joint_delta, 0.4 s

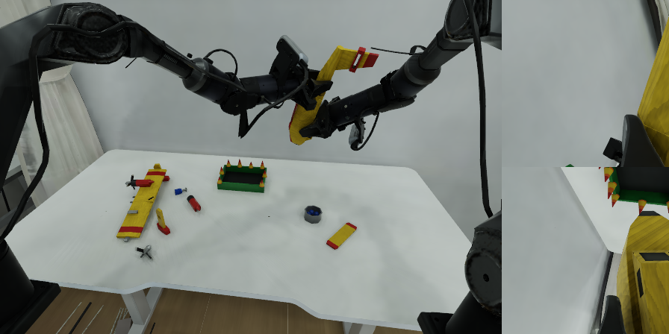R joints -1 123 -79 78 49 43, 485 -139 240, 40 73 -55, -92 29 -28, 55. L joints -38 126 -89 34 -39 -4, 439 -153 368, 49 -87 2, -80 -46 -38, 30. Camera -175 -57 511, 85 9 -52, 11 -99 0

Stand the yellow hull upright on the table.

R506508495507495491501 L500500500500500500470
